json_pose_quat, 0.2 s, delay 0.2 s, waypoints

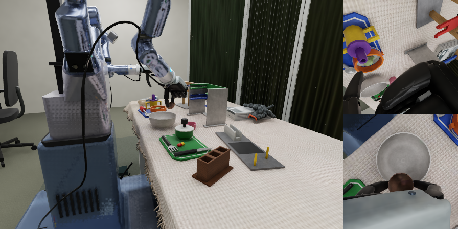R 312 -31 105, -18 14 -97, 61 79 0, 39, tips -11 68 132, -10 128 139, -16 85 83, -34 84 78, -53 89 76. L 341 317 169, 40 -54 -74, 89 5 45, 104, tips 19 35 127, 20 156 135, 23 85 77, 39 86 69, 57 92 62. Camera 102 -782 286, 27 92 -28, 96 -28 0
{"right": {"position": [0.312, -0.031, 0.105], "rotation": [0.106, -0.320, -0.941, -0.037], "gripper": 0.039, "thumb": [-0.011, 0.068, 0.132], "index": [-0.010, 0.128, 0.139], "middle": [-0.016, 0.085, 0.083], "ring": [-0.034, 0.084, 0.078], "little": [-0.053, 0.089, 0.076]}, "left": {"position": [0.341, 0.317, 0.169], "rotation": [0.359, 0.689, 0.629, -0.036], "gripper": 0.104, "thumb": [0.019, 0.035, 0.127], "index": [0.020, 0.156, 0.135], "middle": [0.023, 0.085, 0.077], "ring": [0.039, 0.086, 0.069], "little": [0.057, 0.092, 0.062]}}

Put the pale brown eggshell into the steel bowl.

{"right": {"position": [0.306, -0.020, 0.098], "rotation": [0.104, -0.319, -0.941, -0.036], "gripper": 0.035, "thumb": [-0.011, 0.066, 0.133], "index": [-0.010, 0.129, 0.139]}}
